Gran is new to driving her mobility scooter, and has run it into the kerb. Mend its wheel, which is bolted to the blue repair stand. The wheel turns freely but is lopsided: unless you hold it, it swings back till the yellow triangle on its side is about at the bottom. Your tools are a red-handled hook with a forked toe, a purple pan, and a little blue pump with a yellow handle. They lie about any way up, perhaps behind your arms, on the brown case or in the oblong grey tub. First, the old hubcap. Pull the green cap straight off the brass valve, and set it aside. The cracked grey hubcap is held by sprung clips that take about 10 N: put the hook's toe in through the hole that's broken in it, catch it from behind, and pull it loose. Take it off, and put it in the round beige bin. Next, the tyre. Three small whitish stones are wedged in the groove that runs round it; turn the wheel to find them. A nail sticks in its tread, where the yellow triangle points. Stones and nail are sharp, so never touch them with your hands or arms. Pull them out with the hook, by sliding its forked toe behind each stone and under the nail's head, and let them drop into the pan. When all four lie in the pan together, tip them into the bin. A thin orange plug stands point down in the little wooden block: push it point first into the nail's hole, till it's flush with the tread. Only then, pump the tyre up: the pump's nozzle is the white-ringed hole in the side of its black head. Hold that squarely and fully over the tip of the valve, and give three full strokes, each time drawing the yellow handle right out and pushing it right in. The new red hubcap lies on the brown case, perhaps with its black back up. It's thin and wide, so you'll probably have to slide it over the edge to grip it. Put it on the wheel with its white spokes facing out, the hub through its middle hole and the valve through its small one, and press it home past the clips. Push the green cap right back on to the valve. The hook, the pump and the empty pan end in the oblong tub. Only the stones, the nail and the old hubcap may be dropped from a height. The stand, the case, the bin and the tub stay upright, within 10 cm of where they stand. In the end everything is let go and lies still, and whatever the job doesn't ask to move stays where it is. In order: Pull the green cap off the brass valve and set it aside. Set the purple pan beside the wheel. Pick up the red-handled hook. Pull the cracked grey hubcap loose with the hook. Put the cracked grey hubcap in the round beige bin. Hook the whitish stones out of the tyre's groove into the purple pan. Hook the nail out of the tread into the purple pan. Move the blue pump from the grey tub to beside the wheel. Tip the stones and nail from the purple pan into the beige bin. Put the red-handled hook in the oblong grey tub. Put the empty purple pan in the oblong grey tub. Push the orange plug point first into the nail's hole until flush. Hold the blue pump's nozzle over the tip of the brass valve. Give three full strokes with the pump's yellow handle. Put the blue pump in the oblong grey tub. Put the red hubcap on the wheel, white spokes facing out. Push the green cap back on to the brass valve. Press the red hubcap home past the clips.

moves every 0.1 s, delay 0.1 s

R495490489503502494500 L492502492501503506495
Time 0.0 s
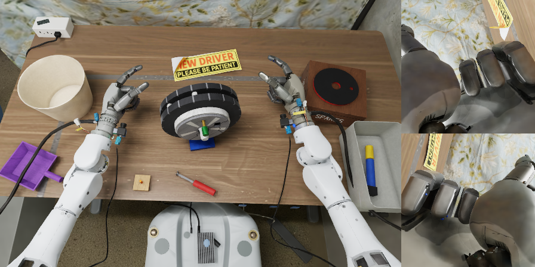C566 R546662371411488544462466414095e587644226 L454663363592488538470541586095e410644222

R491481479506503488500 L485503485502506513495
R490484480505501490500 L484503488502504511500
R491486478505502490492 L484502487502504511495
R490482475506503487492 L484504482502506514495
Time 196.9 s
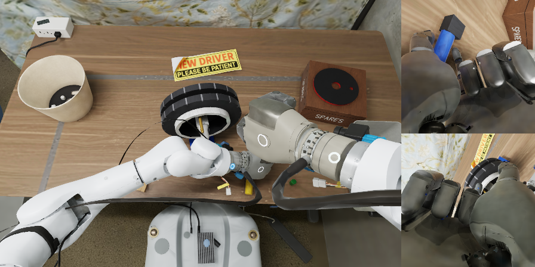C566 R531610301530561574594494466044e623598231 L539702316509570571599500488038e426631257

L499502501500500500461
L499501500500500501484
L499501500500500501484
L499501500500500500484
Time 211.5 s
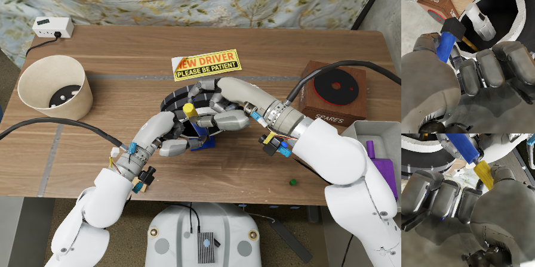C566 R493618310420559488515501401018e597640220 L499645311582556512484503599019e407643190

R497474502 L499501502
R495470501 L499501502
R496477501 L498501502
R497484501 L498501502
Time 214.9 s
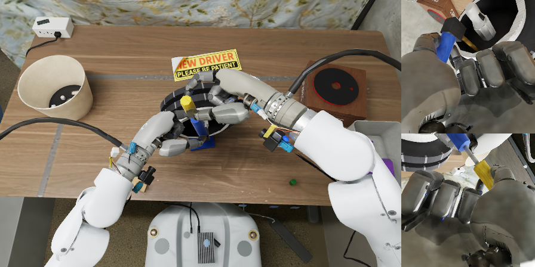C566 R492612310420559490514502401018e598639224 L499645311582556512484503599019e407643190

R505517502 L499501501
R504515502 L499501501
R504512502 L499501501
R504512502 L499501501
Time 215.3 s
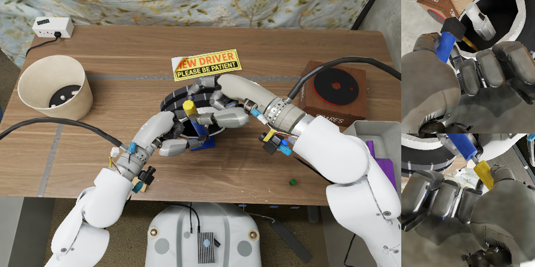C566 R493616310420559490514502401018e598639220 L499645311582556512484503599019e407643190

R504513502 L499501501
R504514502 L499501501
R504511502 L499501501
R503508502 L499501501
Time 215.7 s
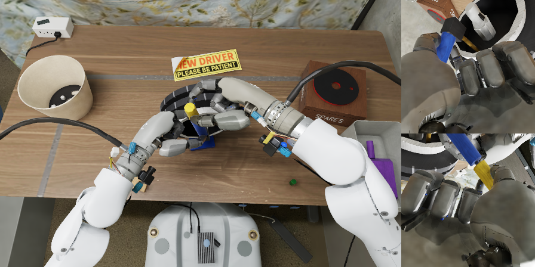C566 R494619310420559490514501401018e599640219 L499645311582556512484503599019e407643190

R503506502 L499501501
R503506502 L499501501
R502506502 L499501501
R502506502 L499501501
R502505502
R502505502
R502504501
R502503501
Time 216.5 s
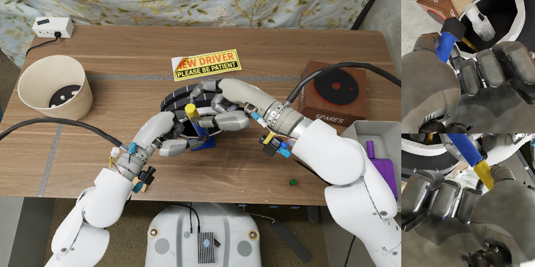C566 R494619310420559489514501401018e599640218 L498645311582557512484503599019e407643190

R502503501
R501503501
R501503501
R502503501
R502503501
R501503501
R501503501
R501503501
R501503501
R502502496 L500499496
R503502490 L501499491
R503501486 L502499486
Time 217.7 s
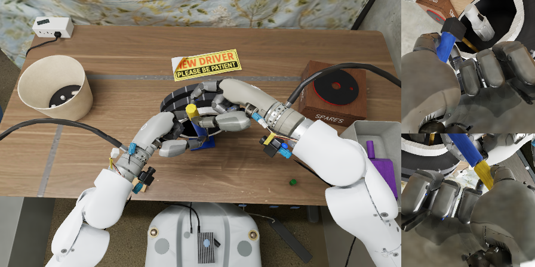C566 R495619309420559490513501401018e599640217 L498646310581557512483503599019e407643189

R501500484 L503498485
R501499484 L503498485
R501499484 L504499485
R500500489499499500520 L503499490
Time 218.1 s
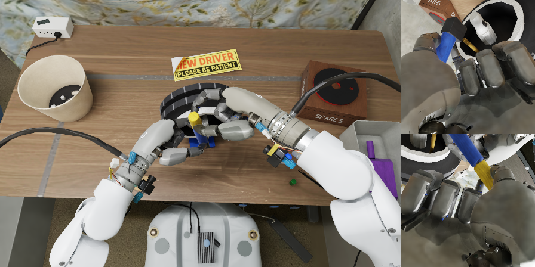C566 R496619304420559491512501401018e600640213 L499645305581557513483502598019e406642185

R499500494499499500520 L502500495
R498500496499499501514 L502499497
R498497498 L505500495
R498496498 L505501495
